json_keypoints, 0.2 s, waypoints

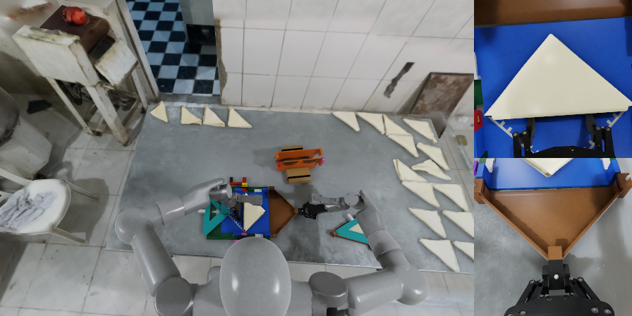R 376 -278 28, 3 73 -68, 100 -3 2, 18. L 383 20 26, -2 -36 -93, -100 4 1, 69. Camera 14 45 1227, 49 -1 -87, -1 -100 0
{"right": {"points": [371.8, -366.3, 109.9, 357.0, -277.9, 27.9, 395.0, -279.0, 28.6]}, "left": {"points": [385.4, 62.6, 138.5, 338.0, 21.6, 26.8, 427.4, 18.3, 25.9]}}

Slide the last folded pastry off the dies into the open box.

{"right": {"points": [371.3, -366.0, 108.8, 362.8, -278.0, 26.7, 386.9, -278.6, 27.1]}, "left": {"points": [385.5, 54.6, 136.4, 337.7, 13.9, 24.6, 428.2, 10.6, 23.7]}}
